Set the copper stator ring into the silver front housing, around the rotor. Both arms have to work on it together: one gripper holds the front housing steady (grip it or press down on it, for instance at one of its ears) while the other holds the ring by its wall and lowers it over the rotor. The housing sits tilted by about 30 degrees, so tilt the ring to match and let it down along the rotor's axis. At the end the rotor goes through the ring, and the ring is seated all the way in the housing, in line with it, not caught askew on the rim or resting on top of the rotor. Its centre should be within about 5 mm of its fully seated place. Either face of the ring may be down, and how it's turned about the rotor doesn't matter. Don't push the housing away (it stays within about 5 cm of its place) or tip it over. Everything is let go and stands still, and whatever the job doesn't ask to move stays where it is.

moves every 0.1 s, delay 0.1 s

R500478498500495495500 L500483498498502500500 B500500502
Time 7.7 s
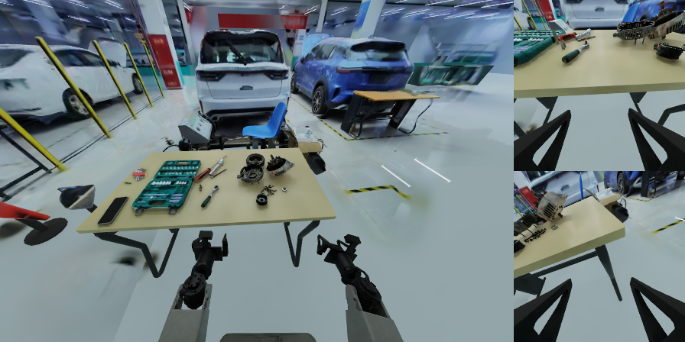C540 R578655325500538593595529489089e557643169 L455653328501536593600500499089e458645170 E500540

R502455496499491489500 L501469496495503501500
R504441496500489485500e563504499 L500456496496504502500
R506441497501489484500e569503504 L500456497496505502500
R501448499500487484500e571503512 L502461500495505501500
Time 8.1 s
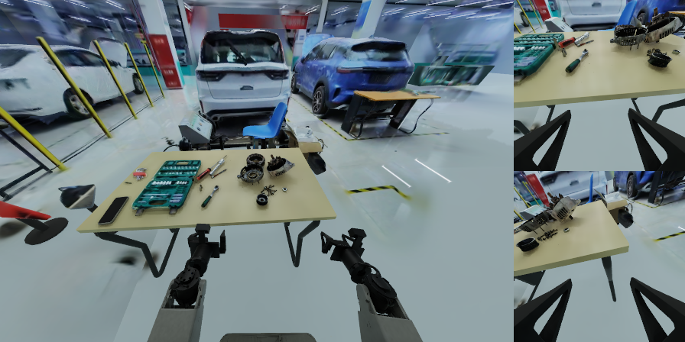C540 R579639323494540591599513501089e571644170 L455637326505543590600501493089e454647175 E500540

R499448502500485483500e572502520 L504463503495504501500
R497453508501485483500e572501527 L509465511495505501500
R497462512500486482500e573498533 L512468516495506502500e379486555
R495469513500486482500e572495536 L514474522493507504500e351470573
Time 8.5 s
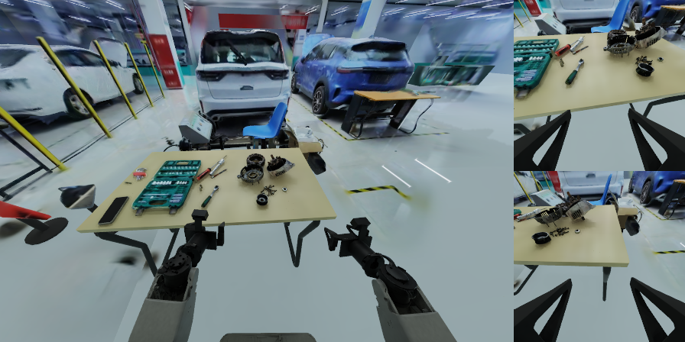C540 R577627324486542590599499516089e590644175 L458625329511545589599499489089e445648184 E500540

R495472514500486482500e571491538 L517476527490508505500e345458592
R498479511501490486500e556490530 L517480525489508505500e355453592
R499479512501490486500e555487532 L520476532487509506500e365448609
R498480512500489487500 L520476538485509508500e372440623
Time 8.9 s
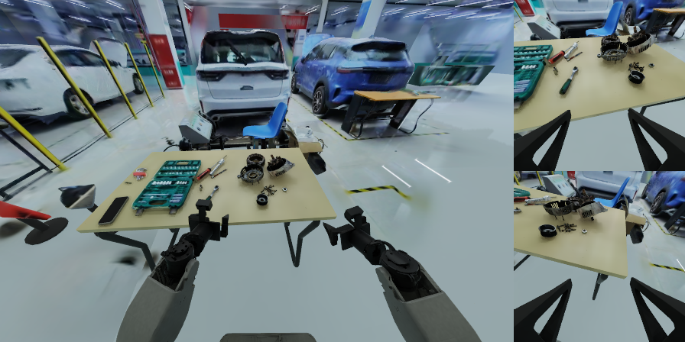C540 R574621328480546587593482531089e610642185 L463620334515546587599498484089e424645196 E500540

R500483510501493490500 L517479535485508508500e382435617
R500482510501493489500 L516477539484508509500e396431624
R497483510500491488500e556470534 L515474543484509510500e410426628
R498484509500492490500e558466532 L511478540485507510500e420425616
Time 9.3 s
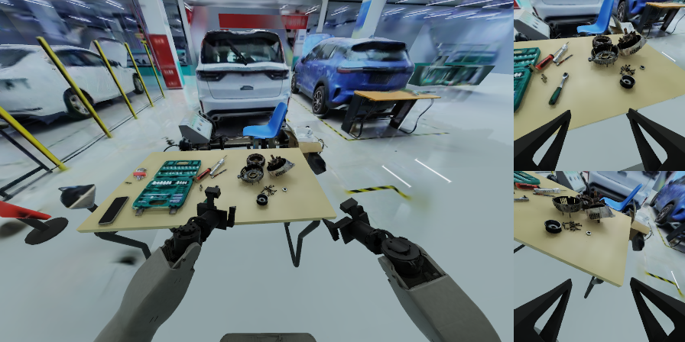C540 R571617330475549583586472543089e625635196 L470615340522551583597497477089e407639214 E500540

R501480512501492488500e565455539 L513475544484507510500e431422619
R499480512501490485500e568444545 L514471548483508511500e440417622
R498483510500491487500e558448540 L510473545485507510500e446417612
R500479512501490486500e556442544 L511470549484507510500e453412613
